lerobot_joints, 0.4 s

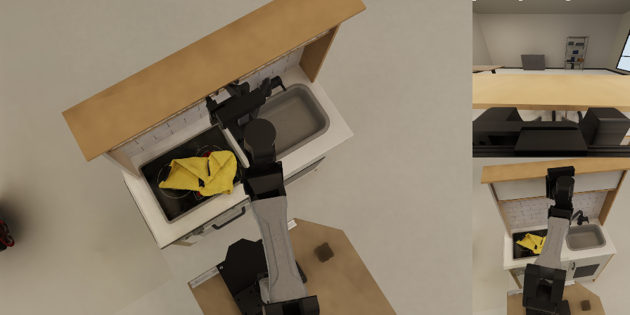R joints -21 80 71 7 -22 -1, 449 -104 355, 100 2 -3, 2 -100 1, 43. Camera 131 33 1182, 20 -12 -97, -51 -86 0
{"j1.pos": -20.9, "j2.pos": 80.4, "j3.pos": 71.0, "j4.pos": 7.3, "j5.pos": -21.7, "j6.pos": -0.9, "grip.pos": 58}

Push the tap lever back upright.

{"j1.pos": -21.1, "j2.pos": 79.4, "j3.pos": 70.2, "j4.pos": 5.7, "j5.pos": -21.0, "j6.pos": -1.0, "grip.pos": 57}
